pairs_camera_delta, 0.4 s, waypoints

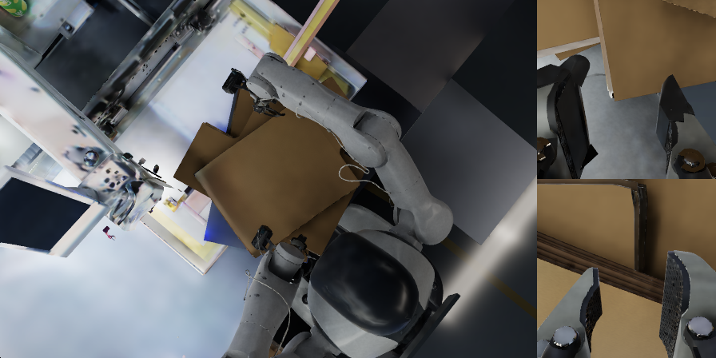R -12 -232 1416, -5 14 99, 48 -86 15, 32. L 92 202 1401, 22 -7 97, 48 -86 -17, 32. Camera 1540, 0 -5 -100

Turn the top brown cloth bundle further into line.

R: position x=+53 y=+43 z=-2 rotation rx=-0.2 ry=+2.2 rz=+5.6 grip=+1 | L: position x=-56 y=-57 z=-1 rotation rx=+4.3 ry=-7.8 rz=+23.7 grip=+1
